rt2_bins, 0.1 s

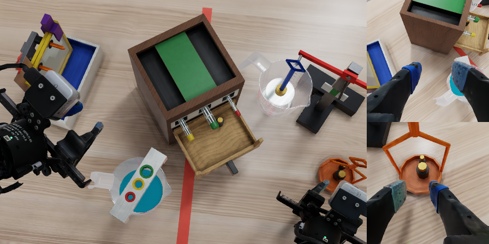R 278 -255 44, 77 -33 -55, -39 -92 0, 26. L 296 142 230, 58 -46 -67, -61 -79 1, 35. Camera 132 -12 818, 28 4 -96, 13 -99 0

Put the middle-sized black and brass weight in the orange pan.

0 129 137 133 126 128 137 188 128 128 128 128 128 128 158
